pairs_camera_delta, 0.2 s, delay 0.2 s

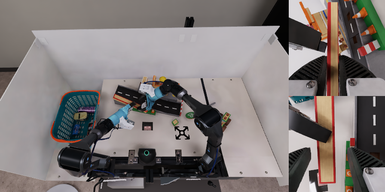R -24 48 995, -66 42 63, 16 -73 66, 59. L -68 56 999, 58 -43 69, -44 54 71, 16. Camera 1006, -2 -56 -83

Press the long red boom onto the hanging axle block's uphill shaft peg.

R: position x=+23 y=-55 z=-17 rotation rx=+4.5 ry=+6.5 rz=+8.2 grip=+1 | L: position x=-6 y=-14 z=+8 rotation rx=-2.8 ry=-0.4 rz=-4.1 grip=-16
